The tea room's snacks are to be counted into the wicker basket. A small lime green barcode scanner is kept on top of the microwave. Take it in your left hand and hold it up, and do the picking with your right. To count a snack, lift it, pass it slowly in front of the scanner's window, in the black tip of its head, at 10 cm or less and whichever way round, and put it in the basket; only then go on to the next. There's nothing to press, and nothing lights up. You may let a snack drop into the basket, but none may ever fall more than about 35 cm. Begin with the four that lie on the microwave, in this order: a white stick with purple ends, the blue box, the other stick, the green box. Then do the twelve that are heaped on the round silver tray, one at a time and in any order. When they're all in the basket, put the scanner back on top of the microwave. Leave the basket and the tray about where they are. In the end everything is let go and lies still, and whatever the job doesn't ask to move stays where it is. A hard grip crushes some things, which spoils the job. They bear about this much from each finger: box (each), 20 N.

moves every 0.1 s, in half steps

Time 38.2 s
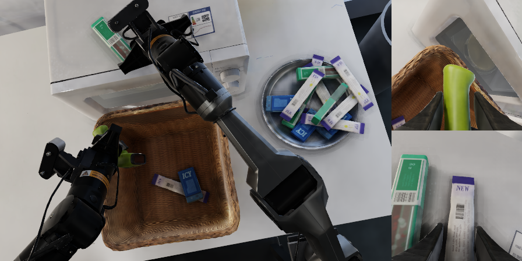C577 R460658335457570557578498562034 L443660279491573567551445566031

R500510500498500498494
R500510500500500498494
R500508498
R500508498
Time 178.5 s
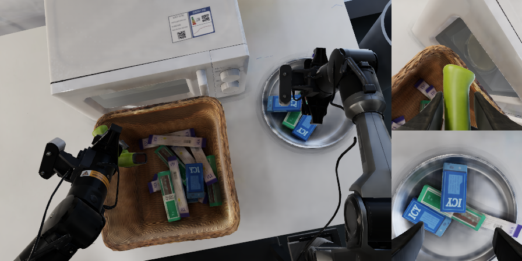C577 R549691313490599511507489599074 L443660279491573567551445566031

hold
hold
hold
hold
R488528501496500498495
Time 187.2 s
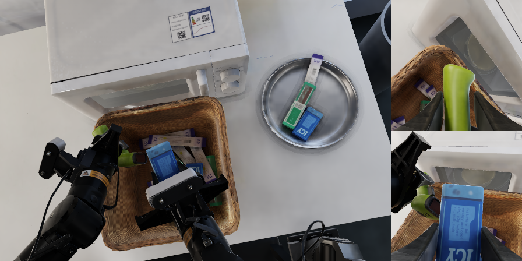C577 R475650262450553569586522545043 L443660279491573567551445566031

R519536479506498496500
R529554482508498496500
R523542489508498496516
R510520497508498498516
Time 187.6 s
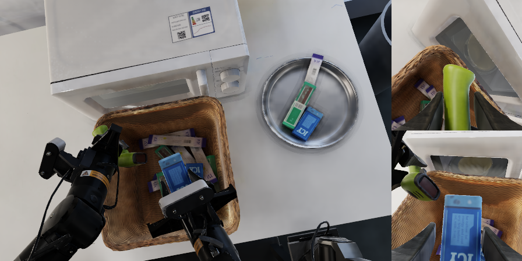C577 R479656259451553569587522544049 L443660279491573567551445566031

R500502500506496498509
R500500500506496496500
R500502500506496496500
R498502500506496496500
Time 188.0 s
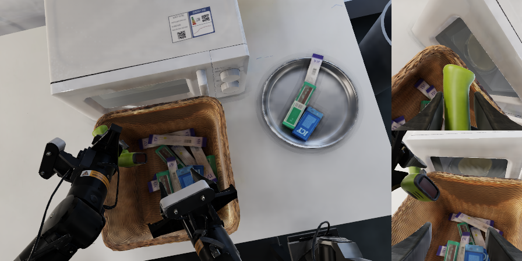C577 R479656259451552569587522545058 L443660279491573567551445566031

R525506515498504494506
R550508531488512493506
R570510542480516493500
R576514544476520493500
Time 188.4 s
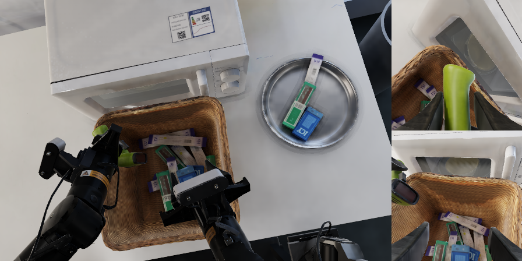C577 R487656264457557570590522537064 L443660279491573567551445566031

R578516544474520495500
R572516540476518495500
R570514540476518497500
R568516540476518497500
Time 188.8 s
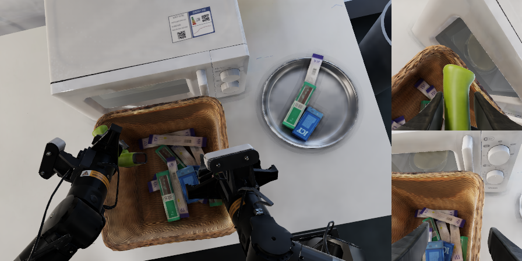C577 R501659272469568567595522522064 L443660279491573567551445566031

R566512542474518499500
R562512544476516499500
R560514543476516501500
R556516543478516501500
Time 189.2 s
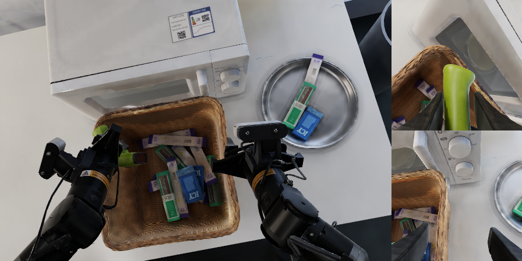C577 R514662279479578560598521507064 L443660279491573567551445566031

R554520545478518501500
R553528549476518499500
R553534549474520499500
R555540547474520497500
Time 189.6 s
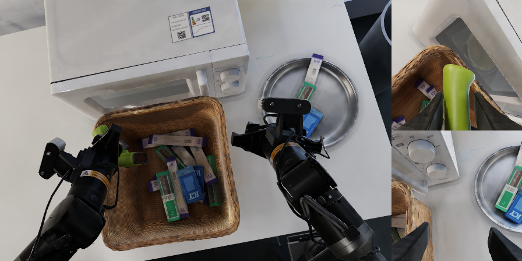C577 R524666287487585552598520493064 L443660279491573567551445566031

R553544547474520497500
R553544547474520497500
R551548549474520499500
R551552549474520499500
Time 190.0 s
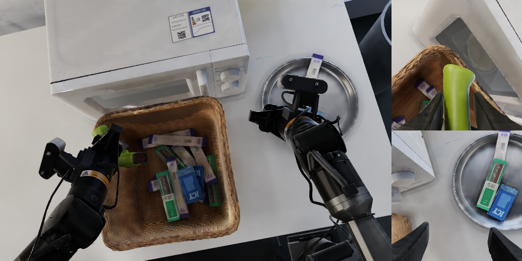C577 R534674295495591541597515479064 L443660279491573567551445566031

R547554547474520499500
R547556547476520499500
R546558545476520499500
R544554543478520499500
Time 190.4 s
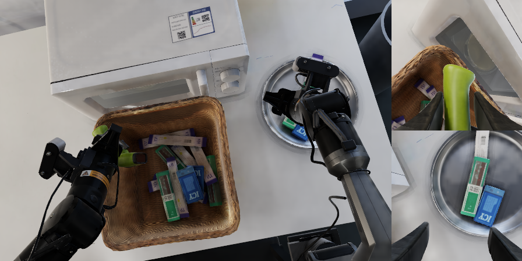C577 R542683302501596528594509467064 L443660279491573567551445566031

R530540532484514499500
R523534525486512499500
R521530523488512501500
R521530523488512501500
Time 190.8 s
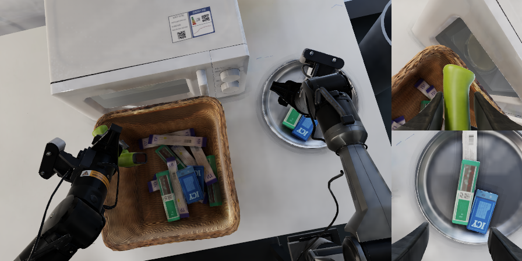C577 R547688306504598521592505461064 L443660279491573567551445566031

R519526521488512501500
R515522517490510501500
R511518515492508502500
R511518513494508502500
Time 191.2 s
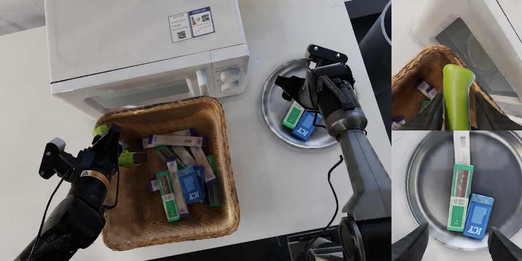C577 R549691309506598517590502457064 L443660279491573567551445566031

R509518511494508502500
R509516511494508502500
R509516511494508502500
R508512508494506502500
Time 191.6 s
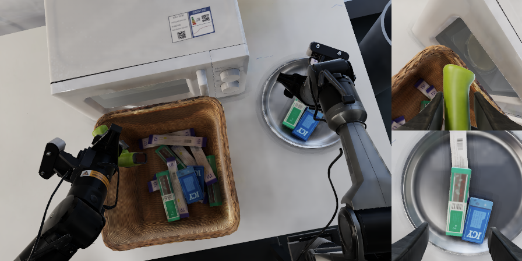C577 R551693310506599515590501456064 L443660279491573567551445566031

R504508506496506502500
R502506504
R500506504
R500506502
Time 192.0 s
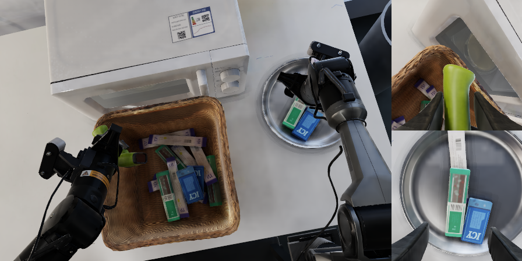C577 R551693311506599514589501455064 L443660279491573567551445566031

R500506502
R500504502
hold
hold
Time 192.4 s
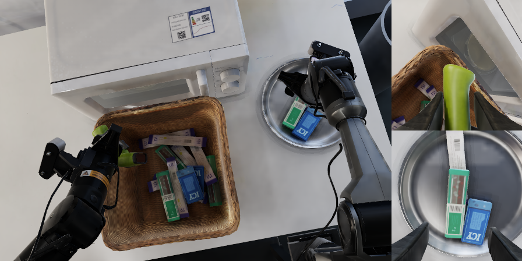C577 R551694311506599513589501454064 L443660279491573567551445566031

hold
hold
hold
hold
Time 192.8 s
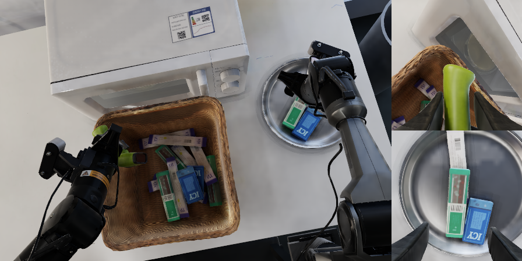C577 R551694311506599513588501453064 L443660279491573567551445566031

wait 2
R505528512500500500495
R511554523500498500495
R513564527500498500494
R510572529500498500494
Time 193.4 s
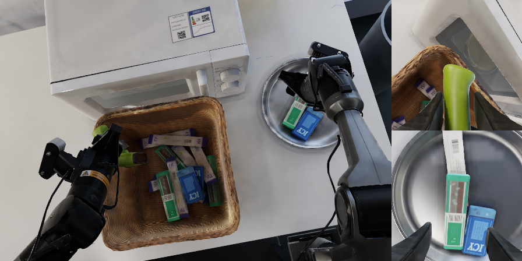C577 R553700313506599511588500452058 L443660279491573567551445566031

R511578527500498500494
R509570523500496500495
R505558514
R504550508
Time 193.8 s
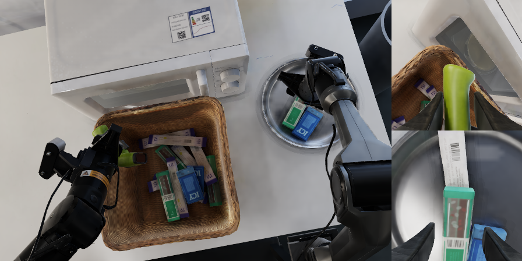C577 R554712317506599510588500452051 L443660279491573567551445566031

R502542504
R502538502
R502524500502498500495
R502514500502498500495
